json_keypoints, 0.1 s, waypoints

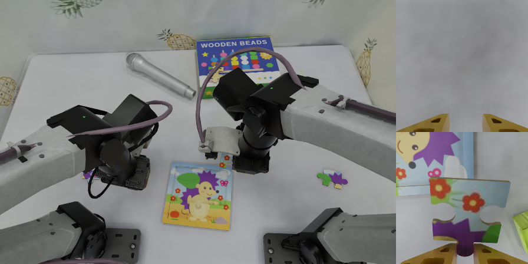R 171 -89 84, 7 6 -100, 99 -12 7, 10. L 137 155 59, 13 0 -99, -17 -99 -3, 23. Camera -77 -8 635, 50 3 -87, 4 -100 -2
{"right": {"points": [162.7, -96.4, 203.6, 156.3, -87.7, 83.1, 186.5, -91.3, 85.1]}, "left": {"points": [121.8, 155.0, 177.8, 133.8, 134.5, 58.2, 141.1, 176.4, 59.4]}}

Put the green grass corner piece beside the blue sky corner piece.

{"right": {"points": [178.8, -156.4, 209.6, 173.2, -145.9, 89.7, 196.4, -147.2, 90.7]}, "left": {"points": [118.8, 108.7, 182.5, 131.8, 84.7, 63.5, 136.2, 128.7, 63.4]}}
